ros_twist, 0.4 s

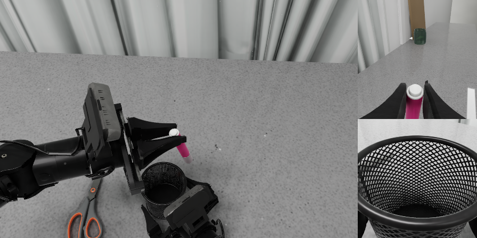R 243 -9 46, 72 61 -34, 65 -76 2, 99. L 258 -20 264, 37 -92 -11, -93 -36 -5, 15. Camera 8 -45 669, 57 3 -82, 5 -100 0

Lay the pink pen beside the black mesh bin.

right_twist: {linear: {x: -0.092, y: -0.089, z: 0.035}, angular: {x: -0.01, y: 0.01, z: -0.02}}
right_gripper: {position: 0.100}
left_twist: {linear: {x: -0.025, y: -0.083, z: -0.060}, angular: {x: 0.50, y: -0.67, z: 0.00}}
left_gripper: {position: 0.000}
